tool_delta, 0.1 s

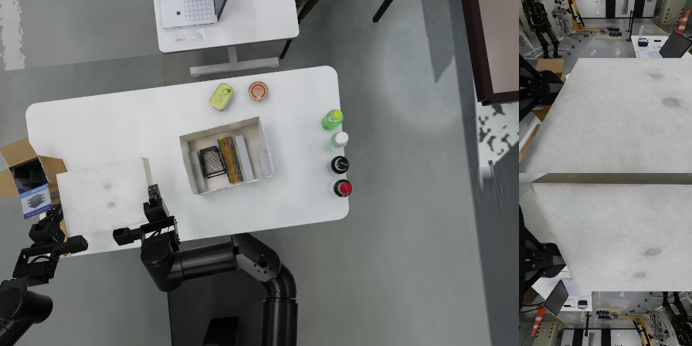R -318 1125 15, -29 63 72, -13 -77 63, 0. L -614 1119 -45, -10 65 75, 14 76 -63, 0. Camera 1366, 1 100 6, 100 -1 0

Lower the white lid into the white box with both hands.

R494502498500502500500 L517499501500501500500
